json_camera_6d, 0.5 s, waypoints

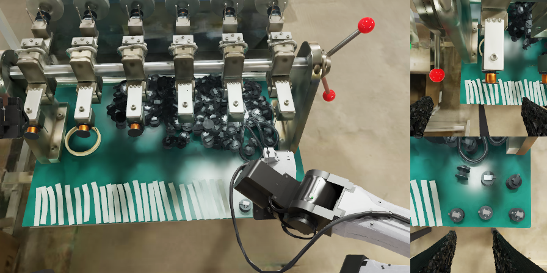R 138 125 757, -2 4 100, 100 -4 2, 41. L -367 -23 637, -1 5 100, 100 -6 1, 94. Camera 841, 1 -49 -87
{"right": {"position": [0.138, 0.125, 0.757], "rotation": [-0.042, -0.998, 0.042, 0.999, -0.041, 0.025], "gripper": 0.041}, "left": {"position": [-0.367, -0.023, 0.637], "rotation": [-0.056, -0.997, 0.053, 0.998, -0.056, 0.012], "gripper": 0.094}}

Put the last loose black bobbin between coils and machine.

{"done": true}
